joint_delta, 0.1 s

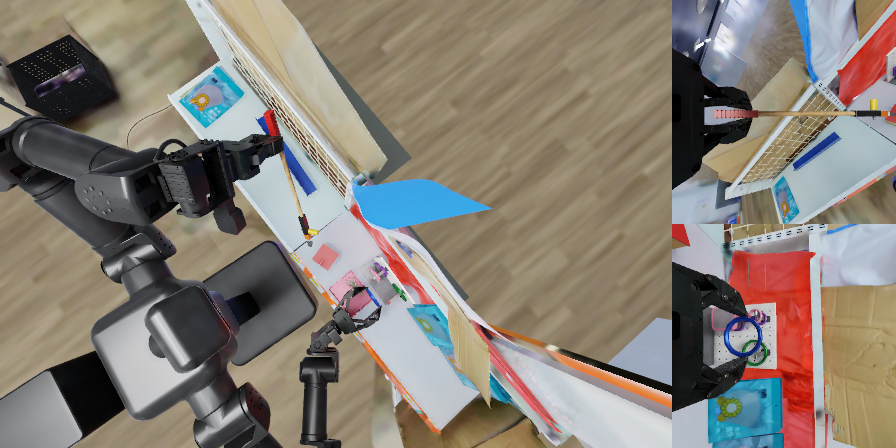R joints -4 -67 53 -123 -41 -22 -52, 462 -239 176, 100 5 -8, 5 -100 0, 75. L joints 2 137 47 -118 14 15 -83, 449 241 587, 64 30 -71, -66 69 -30, 16. Camera 418 -52 1194, 6 10 -99, 84 -55 0

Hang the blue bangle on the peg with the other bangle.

R506483496512487477515485 L499486490493504512497484
